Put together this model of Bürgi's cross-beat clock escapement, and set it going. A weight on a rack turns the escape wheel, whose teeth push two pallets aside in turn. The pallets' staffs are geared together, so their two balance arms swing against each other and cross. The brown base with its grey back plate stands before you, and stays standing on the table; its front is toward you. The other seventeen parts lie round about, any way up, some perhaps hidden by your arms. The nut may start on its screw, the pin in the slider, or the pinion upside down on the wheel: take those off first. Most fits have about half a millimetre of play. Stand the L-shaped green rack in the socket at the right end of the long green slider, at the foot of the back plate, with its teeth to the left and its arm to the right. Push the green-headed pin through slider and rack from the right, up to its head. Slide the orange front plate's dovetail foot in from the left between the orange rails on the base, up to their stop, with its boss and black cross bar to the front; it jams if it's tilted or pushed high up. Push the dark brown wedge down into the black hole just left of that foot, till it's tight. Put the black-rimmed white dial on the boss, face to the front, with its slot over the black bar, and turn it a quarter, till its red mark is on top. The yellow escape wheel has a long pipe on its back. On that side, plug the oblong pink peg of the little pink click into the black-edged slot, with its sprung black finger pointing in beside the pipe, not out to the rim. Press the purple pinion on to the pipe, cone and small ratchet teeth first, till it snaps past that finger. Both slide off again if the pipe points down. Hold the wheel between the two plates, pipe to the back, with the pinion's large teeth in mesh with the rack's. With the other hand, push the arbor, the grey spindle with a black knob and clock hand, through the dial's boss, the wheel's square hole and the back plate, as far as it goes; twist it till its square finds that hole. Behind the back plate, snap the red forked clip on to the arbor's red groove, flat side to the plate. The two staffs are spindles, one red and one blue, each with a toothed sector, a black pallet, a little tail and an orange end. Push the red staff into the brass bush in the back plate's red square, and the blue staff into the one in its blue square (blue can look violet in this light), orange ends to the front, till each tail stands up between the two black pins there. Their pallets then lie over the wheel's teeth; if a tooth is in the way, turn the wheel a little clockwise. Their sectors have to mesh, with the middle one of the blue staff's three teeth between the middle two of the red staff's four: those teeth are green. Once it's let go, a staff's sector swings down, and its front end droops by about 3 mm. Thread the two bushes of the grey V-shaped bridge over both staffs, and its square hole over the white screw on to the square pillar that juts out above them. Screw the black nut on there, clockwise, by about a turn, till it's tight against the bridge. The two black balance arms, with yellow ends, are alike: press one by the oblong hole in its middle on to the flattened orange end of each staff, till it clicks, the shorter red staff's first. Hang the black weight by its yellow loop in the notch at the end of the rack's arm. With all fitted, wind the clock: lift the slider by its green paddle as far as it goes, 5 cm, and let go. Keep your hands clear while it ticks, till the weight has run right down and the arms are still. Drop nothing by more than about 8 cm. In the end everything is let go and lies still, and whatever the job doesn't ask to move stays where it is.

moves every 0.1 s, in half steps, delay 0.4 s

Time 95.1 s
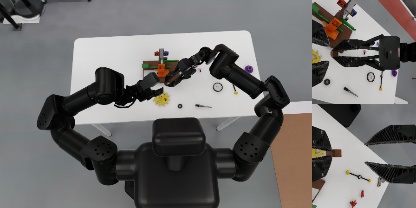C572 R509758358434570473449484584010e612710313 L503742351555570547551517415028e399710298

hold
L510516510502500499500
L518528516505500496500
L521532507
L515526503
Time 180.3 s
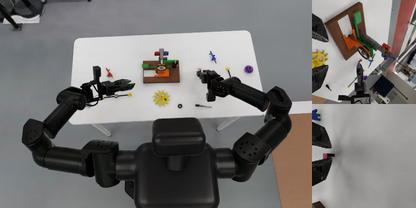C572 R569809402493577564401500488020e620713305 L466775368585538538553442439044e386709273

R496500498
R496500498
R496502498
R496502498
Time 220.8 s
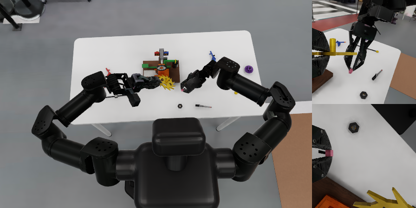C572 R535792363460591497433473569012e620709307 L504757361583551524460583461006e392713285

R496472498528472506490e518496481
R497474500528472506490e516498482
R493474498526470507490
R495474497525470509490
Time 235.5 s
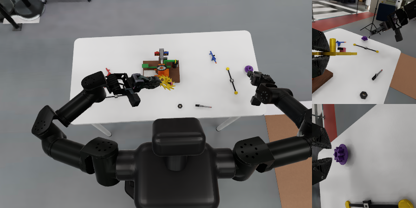C572 R644797395513571570401501517026e639698283 L504757361583551524460583461006e392713285

R501516512
R503516513
R501518514
R499516511
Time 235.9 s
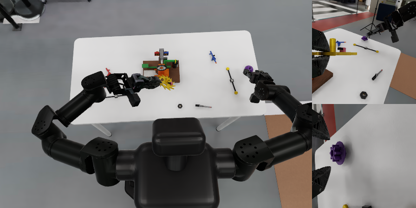C572 R644802400511571570401501515051e636701288 L504757361583551524460583461006e392713285

R500512510
R500512510
R502512509
R501512507
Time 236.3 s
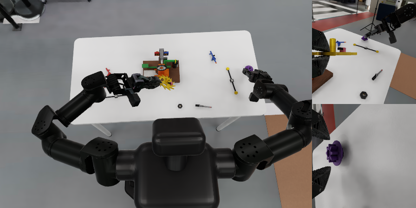C572 R644805403511571570401501515051e634703291 L504757361583551524460583461006e392713285

R501508504
R501504502
hold
hold
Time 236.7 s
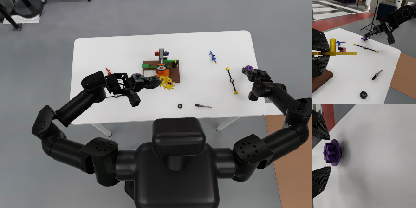C572 R644807405511571570401501515051e632705293 L504757361583551524460583461006e392713285

hold
hold
R499502498500500500460
R500500500500500500460
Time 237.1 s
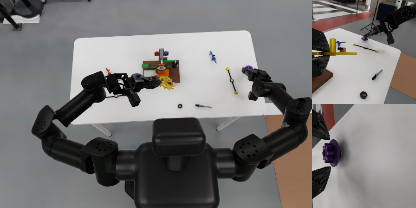C572 R644807406511571570401501515051e631706294 L504757361583551524460583461006e392713285

R500500500500500500460
R500500500500500500464
R500500500500500500463
R500500500500500500463
hold
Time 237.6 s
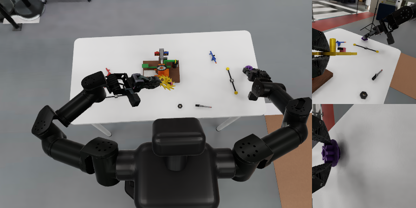C572 R645807405511571570401501515038e631705294 L504757361583551524460583461006e392713285

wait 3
R498478501
R498458501
R491442502501498504490
R482438499501498507490
R463452496497496512490
R449466494495494517490
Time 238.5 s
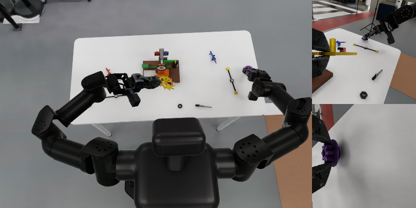C572 R644804405511572569401500515038e633703293 L504757361583551524460583461006e392713285

R425466488493492523490
R405460483491488527490
R398452484491486527490
R397452482491486525490
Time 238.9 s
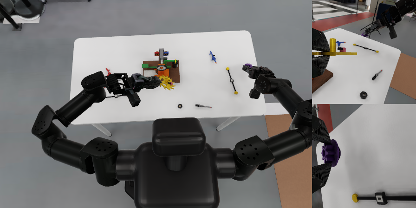C572 R636796403502574567401492512038e636698290 L504757361583551524460583461006e392713285

R397450482493484523490
R396452480492482522490
R397450479492482519490
R393450480495480519490e497502505
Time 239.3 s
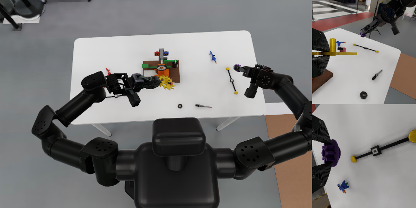C572 R615789399481578560404473504038e637695288 L504757361583551524460583461006e392713285

R391450479496478518490e496506508
R393456474495478517490
R392454473496476514490
R392448476500476513490
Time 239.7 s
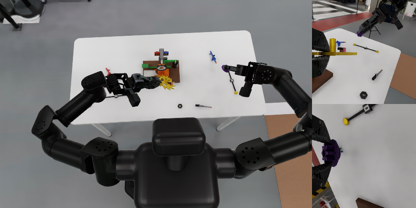C572 R593779394462577551409459494038e637693289 L504757361583551524460583461006e392713285

R393446477501476512490
R395448473503474510490
R395446473506474511490
R394446472507474509490
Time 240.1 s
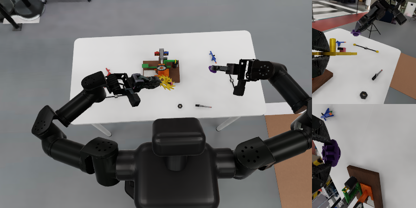C572 R571771388446574541416449481038e635693292 L504757361583551524460583461006e392713285

R395446470510472510490
R394444469510472510490e483512524
R397446469512474509490e483514524
R396446468514474512490
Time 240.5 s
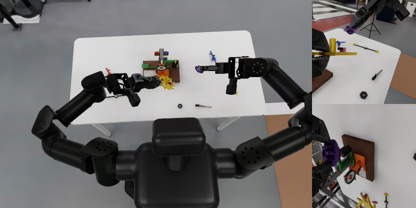C572 R550761382435568532425444465038e633693296 L504757361583551524460583461006e392713285

R403452467516476510490
R410454469516478508490
R435488472511484504490
R460516478505492503490
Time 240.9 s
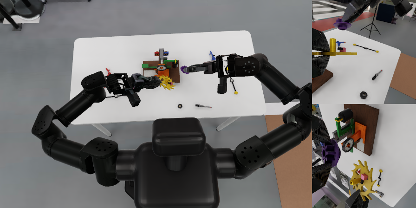C572 R529750376424561524437443447038e630694301 L504757361583551524460583461006e392713285

R484522487
R495510491
R500500500
hold
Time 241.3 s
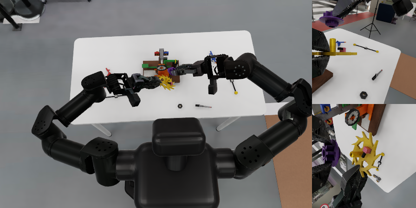C572 R516746371419556520446445436038e627695304 L504757361583551524460583461006e392713285

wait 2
R499504498
R498508494
R495512491502500499490
R498510494
R499506496
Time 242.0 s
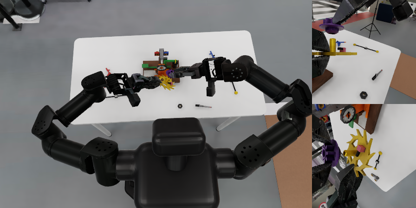C572 R515748370419556520446445436038e627696304 L504757361583551524460583461006e392713285

R500504497
R500506497
R500506497
R499506498
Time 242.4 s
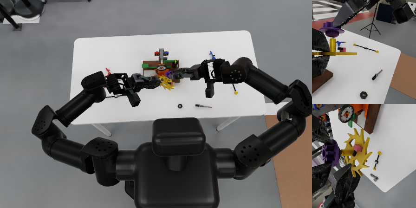C572 R514749369419556520446445436038e627697303 L504757361583551524460583461006e392713285

R499504498
R499504498
R498504497
R498506497
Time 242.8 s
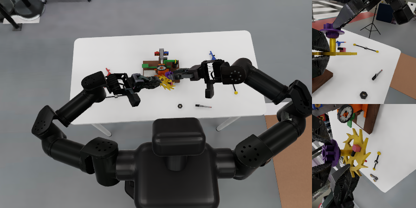C572 R514750368419556520446445436038e627697303 L504757361583551524460583461006e392713285

R498504497
R499504496
R499504496
R500504497
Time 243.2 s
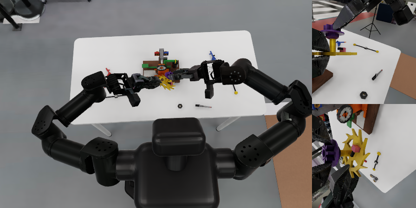C572 R514750368419556520446445436038e627698303 L504757361583551524460583461006e392713285

hold
R504496502
R507488505
R506488508
R503490508
R502494506
R501494504
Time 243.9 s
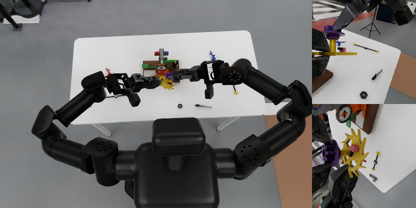C572 R514750368420556520446445436038e627697303 L504757360583551524460583461006e392713285

R502496503
R502496503
R501496502
hold
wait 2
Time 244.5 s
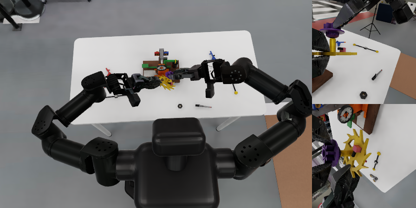C572 R514750368420556520446445436038e627697303 L504757360583551524460583461006e392713285

hold
R499504498
R498506497
R498506497
R500506497
R499506498
R497504500
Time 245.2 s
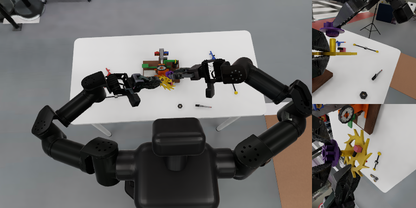C572 R514749369419556520446445436038e628697303 L504757361583551524460583461006e392713285

R496502498
R496502498
R496502498
R496502495
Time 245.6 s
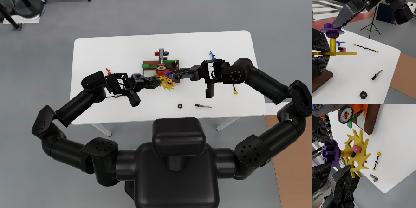C572 R514750369420556520446446436038e628697303 L504757361583551524460583461006e392713285

R496502495
R499502496
hold
R502502499
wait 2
R503502500
hold
R501502502
R500502503
R500500503
R497500502
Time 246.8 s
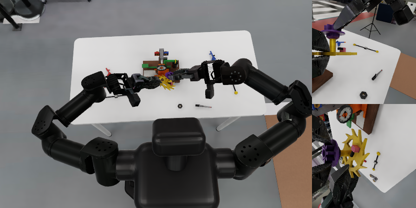C572 R514750368419556520446445436038e628697303 L504757361583551524460583461006e392713285

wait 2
R497498500
hold
R499498498
hold
R500500497
hold
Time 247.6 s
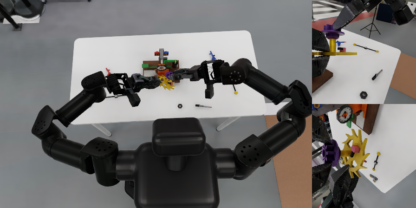C572 R514751368420556520446446436038e627698303 L504757361583551524460583461006e392713285

R500502497
R499504498
R499504498
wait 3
R498506497
R496510495
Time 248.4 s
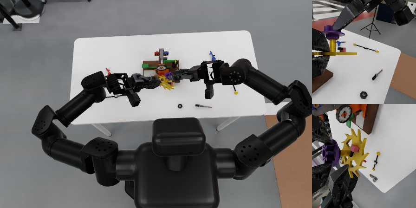C572 R514751368419556520446445436038e627698303 L504757361583551524460583461006e392713285

R495514494
R495514494
R495514494
R495514494
R493514495
R493514495
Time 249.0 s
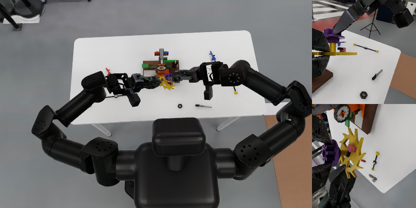C572 R513753367419556520446445436038e627699303 L504757361583551524460583461006e392713285

R495514494
R495514494
R496510495
R499504498
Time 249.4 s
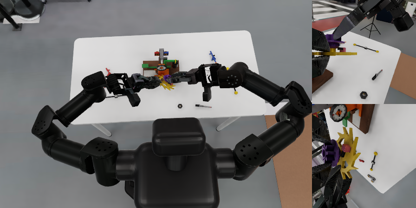C572 R511755366419556520446445436038e627700303 L504757361583551524460583461006e392713285

R499502498
R499502498
R500502497
R500502497
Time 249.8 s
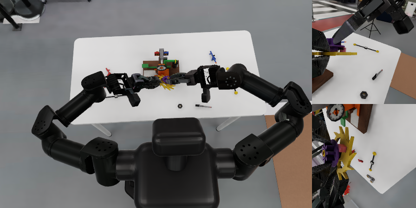C572 R511757365419556520446445436038e627701303 L504757361583551524460583461006e392713285

R500502500499500498514
R501500502500500500508
R500500500500500500506
hold
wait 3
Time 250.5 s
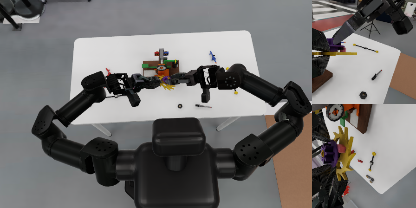C572 R511757365420556520446446436045e627700302 L504757360583551524460583461006e392713285

hold
R522484495
R542470492
R552462495
R551462493
R532476498
R512490503
hold
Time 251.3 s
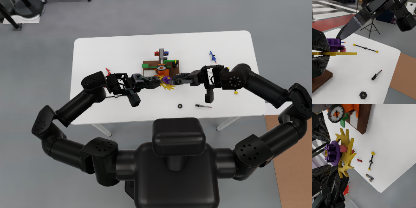C572 R517753363420556520446445436045e630698299 L504757360583551524460583461006e392713285

hold
hold
hold
L483496524491498502495
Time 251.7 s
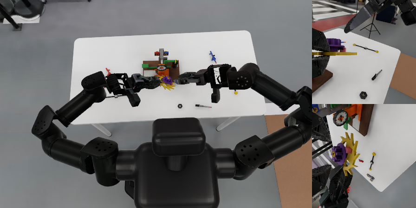C572 R521750363420556520446445436045e633696296 L504757360583551524460583461006e393713286

L469492548481494505495
L454484574475488507495
L449484581471488508495
L449488584469486506495
L452492578468486502495
L458500566468486502495
L463506560470486501495
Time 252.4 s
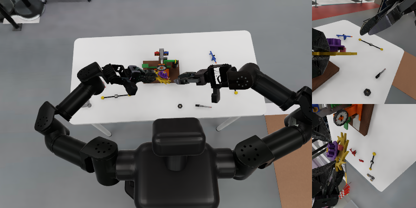C572 R521750363420556520446446436045e633696296 L495756372579559518459571443006e396713292

L473508547474490500495
L479510535480490500495
L480514533476488499495
L477518536470486498495
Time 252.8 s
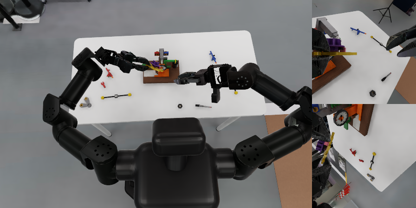C572 R521750363420556520446446436045e633696296 L487755386576564510464555425006e403713302

L479526535469482496495
L481528530468480495495
L486536524468480495495
L490538520469480494495
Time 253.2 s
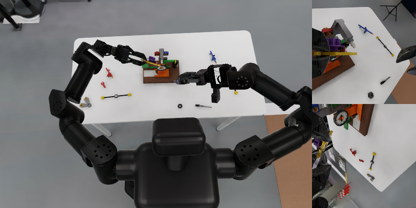C572 R521750363420556520446446436045e633696296 L483758393576564504471540413006e410713308

L494542512469480494495
L495544509471478495495
L500542503475480494495
L502540499479482496495
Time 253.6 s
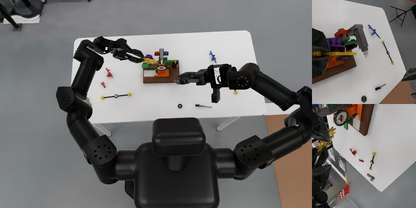C572 R521750363420556520446446436045e633696296 L480765398579561501486519403006e417714313

L500524497489490499495
L502508499
hold
hold
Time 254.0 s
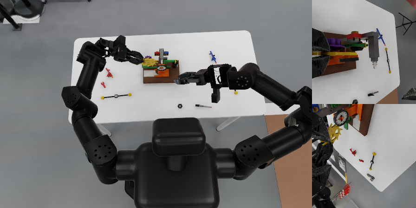C572 R521750363420556520446446436045e633696296 L479773400581559502501501400006e421716315

hold
hold
R495512491499494496500e495502507
R484544464496482485500e483504526
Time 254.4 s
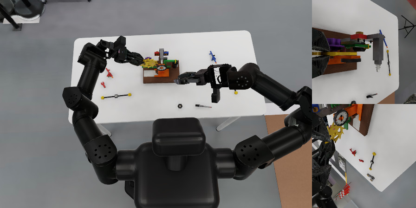C572 R521750363420556520446446436045e632696297 L480774400581559502502500400006e421717315

R475584433496468472500e466504547
R481620405497454457500e448502566
R506638398497444444500e431498580
R542636411502440435500e417490586
R579622438507440428500e408480583
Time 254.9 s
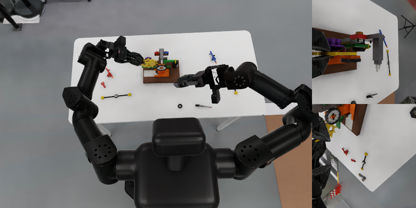C572 R519760355425565510448451430045e628696302 L480774400581559502502500400006e421717315

R608594476512442425500e401474575
R620558513516450426500e404470563
R609526539519460434500e414470550
R588504548519470450500e432474533
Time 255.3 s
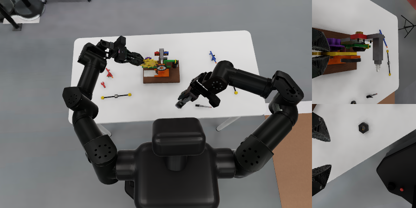C572 R530788337465593486463473411045e614694316 L480774400581559502502500400006e421717315

R550494534512482470500e459482519
R520496515504492489500e482494506
R502500506
hold
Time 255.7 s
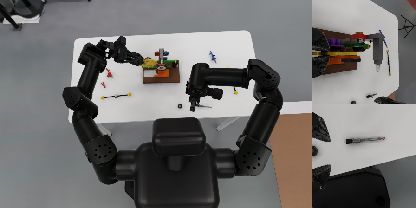C572 R553796343515599495485497401045e600689326 L480774400581559502502500400006e421717315

hold
hold
R503524500502500499481
R507544502500500497481
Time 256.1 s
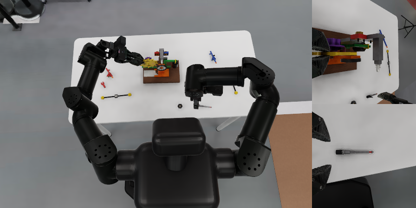C572 R556795345519598497488500401045e596688327 L480774400581559502502500400006e421717315

R506542495499500498485e484498505
R505534496497500500494e485488507
R509526505
R508524504
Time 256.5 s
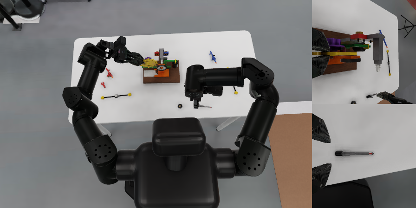C572 R556799345520598498488501401031e595689328 L480774400581559502502500400006e421717315

R505520496
R503518498e488492504
R502514499e487486506
R505510503
